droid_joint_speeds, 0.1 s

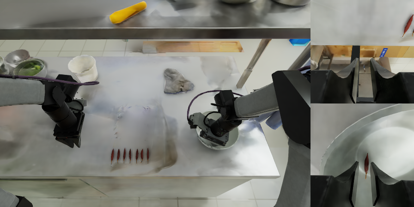R joints 8 125 58 -19 -13 -67, 325 -248 21, 4 23 -97, 97 -25 -2, 20. L joints -4 103 53 -41 0 -9, 245 277 117, -1 0 -100, 8 -100 0, 20. Camera 23 -28 700, 58 4 -82, 7 -100 -1

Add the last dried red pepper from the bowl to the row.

[0.00, 0.00, -0.01, 0.01, 0.00, 0.00, 0.76, 0.00, 0.00, 0.00, 0.00, 0.00, 0.00, 0.76]
